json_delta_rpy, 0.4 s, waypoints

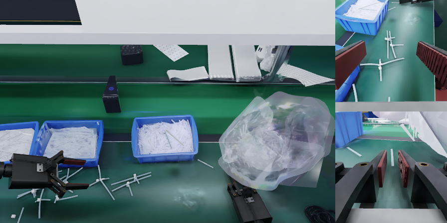R 522 -174 17, 95 20 -25, 21 -98 0, 19. L 429 335 142, 27 -78 -57, -94 -33 0, 79. Camera 27 46 973, 63 3 -78, 4 -100 -1

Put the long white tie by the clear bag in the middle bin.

{"right": {"position": {"x": 2.9, "y": 0.5, "z": -5.0}, "rotation": {"roll": 0.1, "pitch": -0.1, "yaw": -0.2}, "grip": 0.11}, "left": {"position": {"x": 0.1, "y": -0.1, "z": 0.0}, "grip": 0.95}}
